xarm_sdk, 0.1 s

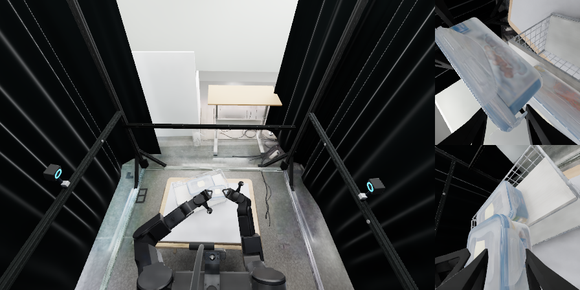R 553 -75 332, 62 64 -45, 7 -62 -78, 40. L 542 33 328, 70 -52 -48, -8 61 -79, 43. Camera -80 -1 1412, 71 -1 -71, 0 -100 2
right.set_servo_cartesian([552.8, -75.5, 331.7, -120.0, -25.5, -30.0])
right.set_gripper_position(342)
left.set_servo_cartesian([542.0, 33.4, 328.2, -121.5, 22.8, -140.1])
left.set_gripper_position(363)

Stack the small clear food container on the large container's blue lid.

right.set_servo_cartesian([592.1, -28.6, 348.6, -119.3, -25.1, -24.8])
right.set_gripper_position(297)
left.set_servo_cartesian([571.8, 76.3, 350.4, -120.5, 22.9, -134.2])
left.set_gripper_position(304)
